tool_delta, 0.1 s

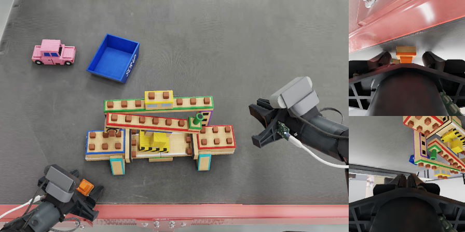R 198 597 336, -51 56 66, -79 -1 -61, 0. L -197 829 237, 40 62 68, -86 -1 51, 57. Camera 840, 3 88 47, 100 -3 0

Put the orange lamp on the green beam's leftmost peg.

R500500500500500500500 L488498499501494498460
